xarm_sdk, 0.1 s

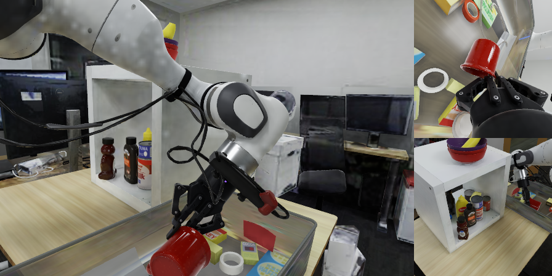R 463 -302 71, -59 33 -74, -43 64 63, 12. Camera 131 -598 360, 81 56 -20, 58 -81 5
arm.set_servo_cartesian([462.7, -302.1, 71.2, 139.3, -13.7, -134.3])
arm.set_gripper_position(118)

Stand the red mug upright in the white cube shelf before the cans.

arm.set_servo_cartesian([458.4, -301.0, 87.9, 139.3, -13.1, -134.4])
arm.set_gripper_position(0)
